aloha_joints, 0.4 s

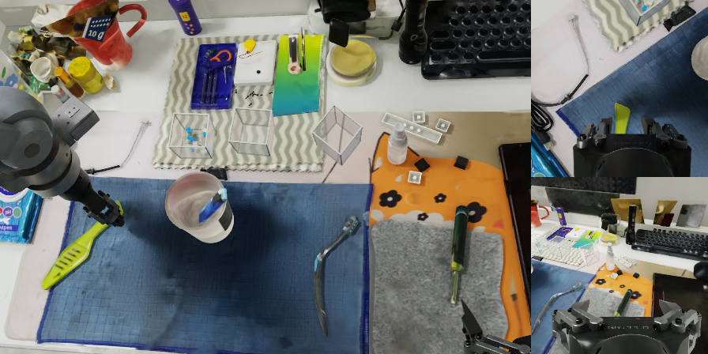R joints -122 72 72 134 20 -31 -39, 297 -344 172, 78 23 -59, 28 -96 0, 102. L joints 138 72 -44 -94 -131 26 -1, 430 215 19, 0 -1 -100, -60 -80 1, 45. Camera 148 -198 855, 38 18 -91, 7 -98 -17
[2.407, 1.255, -0.762, -1.640, -2.287, 0.447, -0.009, 0.44, -2.121, 1.251, 1.250, 2.336, 0.355, -0.544, -0.673, 1.00]

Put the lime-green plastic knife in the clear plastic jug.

[2.430, 1.260, -0.757, -1.624, -2.289, 0.435, -0.009, 0.45, -2.121, 1.251, 1.250, 2.336, 0.355, -0.544, -0.673, 1.00]
